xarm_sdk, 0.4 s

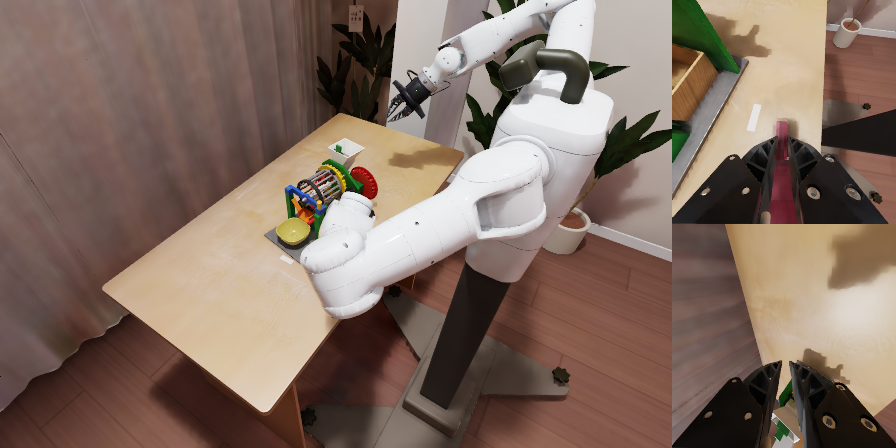R 469 -320 221, 55 35 -76, -83 9 -56, 10. L 309 76 30, 8 -46 -88, -98 -18 1, 13. Camera -54 745 856, 41 -59 -69, -82 -57 0
right.set_servo_cartesian([469.0, -319.5, 221.0, -143.8, 19.6, -82.2])
right.set_gripper_position(96)
left.set_servo_cartesian([308.9, 76.1, 29.9, 179.5, -27.8, -79.7])
left.set_gripper_position(121)

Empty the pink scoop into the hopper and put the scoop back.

right.set_servo_cartesian([469.2, -319.5, 221.1, -143.8, 19.6, -82.2])
right.set_gripper_position(91)
left.set_servo_cartesian([308.9, 75.9, 30.0, 179.3, -27.3, -79.5])
left.set_gripper_position(0)
